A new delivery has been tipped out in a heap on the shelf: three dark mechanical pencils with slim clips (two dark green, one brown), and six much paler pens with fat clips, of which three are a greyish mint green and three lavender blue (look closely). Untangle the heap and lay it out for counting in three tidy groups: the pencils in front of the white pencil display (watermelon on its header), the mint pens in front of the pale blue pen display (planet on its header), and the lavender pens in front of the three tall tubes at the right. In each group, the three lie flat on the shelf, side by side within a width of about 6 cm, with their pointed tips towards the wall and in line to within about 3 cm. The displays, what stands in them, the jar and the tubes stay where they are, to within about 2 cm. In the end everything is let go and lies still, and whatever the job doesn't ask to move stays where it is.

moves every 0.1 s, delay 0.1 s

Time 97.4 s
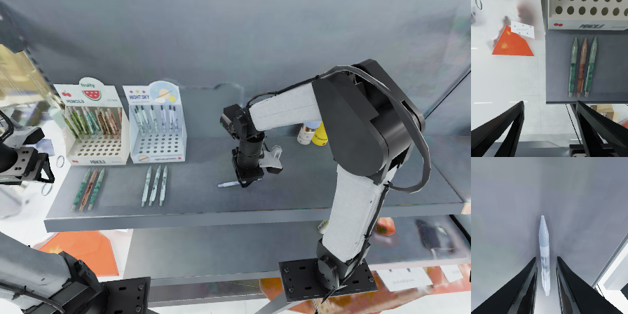C550 R512645341497600499524499403027 L385621322499599516600500509070

hold
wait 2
R499499501500500500472
R499499501500500500472
R499499501500500500492
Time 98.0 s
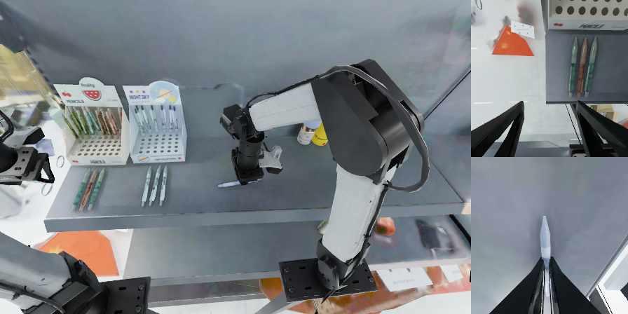C550 R512645341498600499524499403009 L385621322499599516600500509070

R499499501500500500492
R499499501500500500492
R498490503502500502492
R497481504505500504492
R496473505507500505492
R497466506508500506492
R508462506509496505491
R519462507509492504491
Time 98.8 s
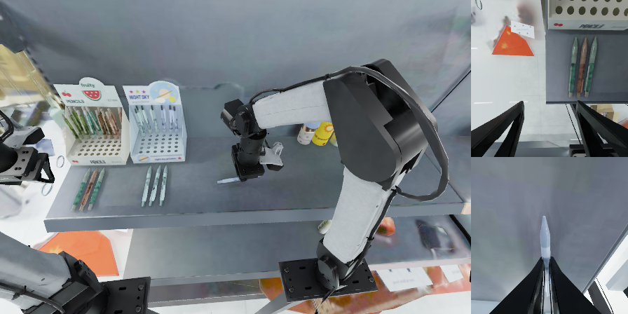C550 R511640342494600503524504403009 L385621322499599516600500509070

R538466508508482501491
R555473506507473497492
R569482503506464493492
R576488501505457491491
